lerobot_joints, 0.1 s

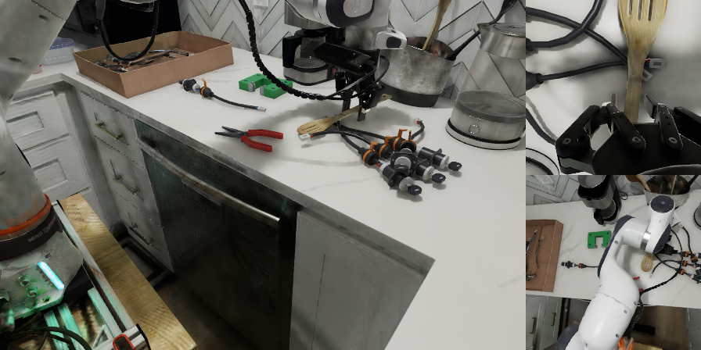R joints -8 43 -7 -70 6 115 -8, 735 -168 19, 0 1 -100, 15 99 1, 46. Camera 37 -607 392, 54 61 -58, 75 -67 -2
{"j1.pos": -8.1, "j2.pos": 42.7, "j3.pos": -7.4, "j4.pos": -70.2, "j5.pos": 6.1, "j6.pos": 114.8, "j7.pos": -7.6, "grip.pos": 55}

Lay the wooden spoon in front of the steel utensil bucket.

{"j1.pos": -8.0, "j2.pos": 42.3, "j3.pos": -7.4, "j4.pos": -70.7, "j5.pos": 5.7, "j6.pos": 114.8, "j7.pos": -7.6, "grip.pos": 55}
